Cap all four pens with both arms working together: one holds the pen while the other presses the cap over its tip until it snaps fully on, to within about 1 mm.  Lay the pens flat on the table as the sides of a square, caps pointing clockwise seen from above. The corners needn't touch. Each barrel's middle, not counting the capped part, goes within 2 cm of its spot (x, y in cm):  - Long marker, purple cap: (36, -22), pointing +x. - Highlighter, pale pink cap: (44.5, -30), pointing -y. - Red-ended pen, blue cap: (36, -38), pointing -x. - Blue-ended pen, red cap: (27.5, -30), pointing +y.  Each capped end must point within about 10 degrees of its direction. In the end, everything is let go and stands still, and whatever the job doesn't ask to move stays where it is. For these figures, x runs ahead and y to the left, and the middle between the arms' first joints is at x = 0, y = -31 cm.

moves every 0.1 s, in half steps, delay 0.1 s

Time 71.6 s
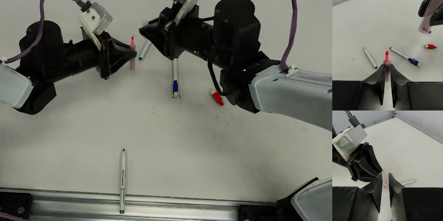C564 R486627359418508557557504582013 L482653363582515555557491418011

R495436511522500510490 L515438507523504488490
R495436511522500510490 L513444506519504491490
R495438511520500509490 L511454505515502491490
R495438511520500509490 L507466503510502493490
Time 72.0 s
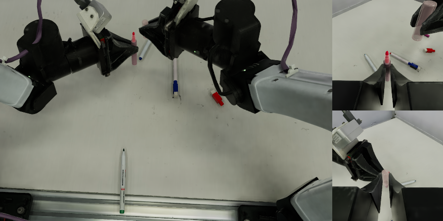C564 R486627359418508557557504582013 L483649364583510555555494417011

R495438511520498509490 L505472502509500495490
R495438511520498509490 L505476502506500496490
R493438510521498507490 L504476502506500496490
R495438511520500509490 L504478502506500496490
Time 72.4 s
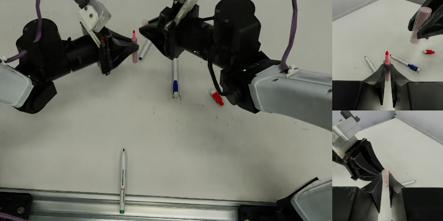C564 R486627359418508557557504582013 L483648364583508555555495417011

R495438511520500509490 L504478502506500496490
R495438511520500509490 L504478502506500496490
R495438511520500509490 L504478502
R495438511520498509490 L504478502
R493438510520498509490 L504480502
R495438511520498509490 L504482502
